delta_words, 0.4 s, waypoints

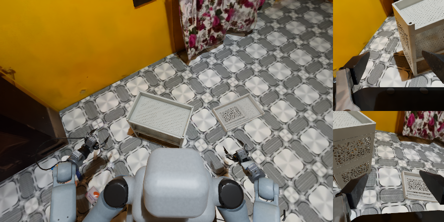R 364 972 247, -27 47 84, 85 -29 43, 88. L -408 972 317, 35 43 83, 83 28 -49, 87. Camera 1444, -1 90 43, 100 2 0

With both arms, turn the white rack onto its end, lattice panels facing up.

R left 22 down 9 near 7 tipaway 0 close 1 L right 6 down 10 away 3 tipaway 3 cw 1 tipleft 1 close 1
